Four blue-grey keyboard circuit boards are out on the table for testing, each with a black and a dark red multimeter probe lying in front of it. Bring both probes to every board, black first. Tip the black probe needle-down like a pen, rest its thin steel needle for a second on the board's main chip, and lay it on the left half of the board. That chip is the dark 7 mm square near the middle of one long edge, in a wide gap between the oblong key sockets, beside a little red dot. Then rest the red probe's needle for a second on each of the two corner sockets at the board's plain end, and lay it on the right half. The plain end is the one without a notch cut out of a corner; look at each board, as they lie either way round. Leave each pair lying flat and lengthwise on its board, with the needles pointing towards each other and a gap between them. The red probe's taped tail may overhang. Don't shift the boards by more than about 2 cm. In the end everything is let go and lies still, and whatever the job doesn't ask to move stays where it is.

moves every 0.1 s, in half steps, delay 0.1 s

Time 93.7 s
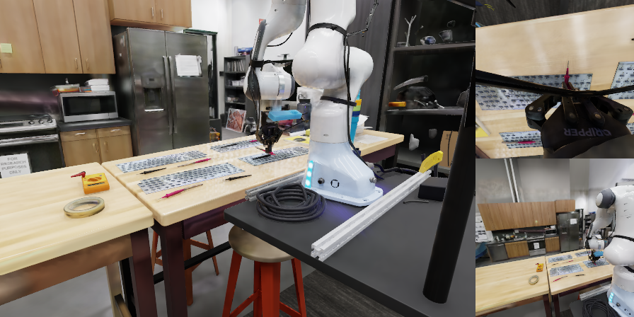C517 R531579533499600501411500455010e550421474

R469504518501606498490
R472502515503594499490
R478500511508578497490
R481496511511568497490
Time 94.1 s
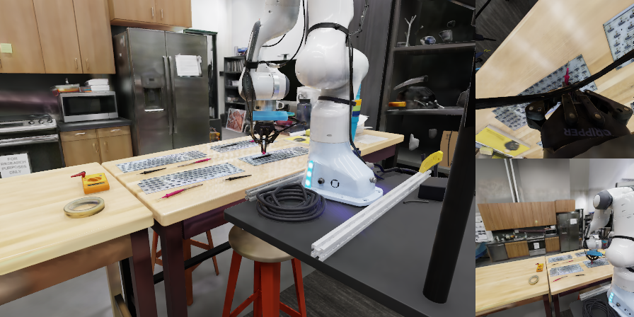C517 R526579536499600502400499505010e547422474

R484494510516558495490
R487494509517550493490
R488494505520546492490
R490494502520542492490
